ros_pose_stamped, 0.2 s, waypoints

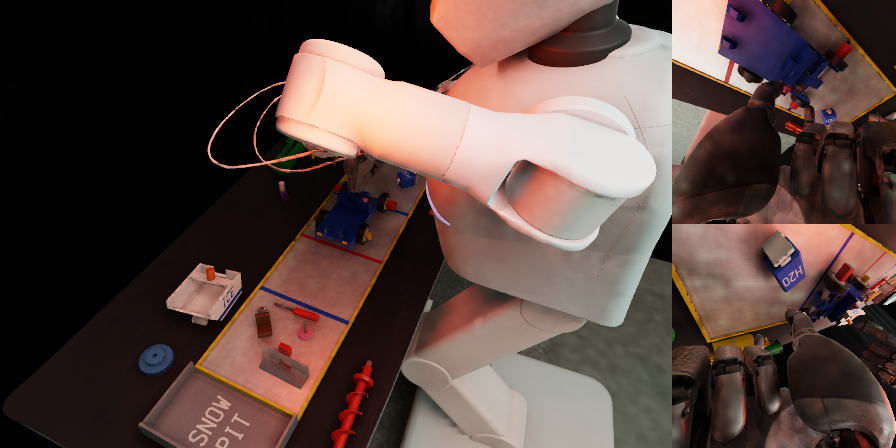R 322 -334 73, 21 40 -89, -82 57 6, 49, tips -58 -63 199, -55 -123 200, -28 -77 96, -8 -81 90, 9 -89 81. L 348 -109 129, 24 -10 -96, -25 -97 4, 46, tips -57 65 197, -55 121 198, -29 79 95, -10 81 92, 9 87 82. Camera 94 682 765, 27 -68 -68, -93 -36 0
right_pose: {position: {x: 0.3221, y: -0.3344, z: 0.0727}, orientation: {x: -0.443, y: 0.866, z: 0.133, w: 0.192}}
right_gripper: {position: 0.0490}
right_thumb: {thumb_x: -0.0584, thumb_y: -0.0633, thumb_z: 0.1993}
right_index: {index_x: -0.0553, index_y: -0.1232, index_z: 0.2002}
right_middle: {middle_x: -0.0280, middle_y: -0.0766, middle_z: 0.0963}
right_ring: {ring_x: -0.0080, ring_y: -0.0812, ring_z: 0.0895}
right_little: {little_x: 0.0095, little_y: -0.0885, little_z: 0.0806}
left_pose: {position: {x: 0.3484, y: -0.1089, z: 0.1293}, orientation: {x: 0.984, y: -0.121, z: 0.127, w: 0.038}}
left_gripper: {position: 0.0458}
left_thumb: {thumb_x: -0.0572, thumb_y: 0.0654, thumb_z: 0.1971}
left_index: {index_x: -0.0551, index_y: 0.1212, index_z: 0.1976}
left_middle: {middle_x: -0.0287, middle_y: 0.0786, middle_z: 0.0952}
left_ring: {ring_x: -0.0098, ring_y: 0.0811, ring_z: 0.0916}
left_little: {little_x: 0.0087, little_y: 0.0875, little_z: 0.0817}

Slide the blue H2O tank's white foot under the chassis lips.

right_pose: {position: {x: 0.3150, y: -0.3099, z: 0.0833}, orientation: {x: -0.412, y: 0.867, z: 0.159, w: 0.230}}
right_gripper: {position: 0.0510}
right_index: {index_x: -0.0552, index_y: -0.1231, index_z: 0.2002}
left_pose: {position: {x: 0.3483, y: -0.1090, z: 0.1293}, orientation: {x: 0.984, y: -0.121, z: 0.126, w: 0.038}}
left_gripper: {position: 0.0488}
left_thumb: {thumb_x: -0.0571, thumb_y: 0.0657, thumb_z: 0.1971}
left_index: {index_x: -0.0550, index_y: 0.1208, index_z: 0.1976}
left_ring: {ring_x: -0.0098, ring_y: 0.0810, ring_z: 0.0916}
left_little: {little_x: 0.0086, little_y: 0.0875, little_z: 0.0816}
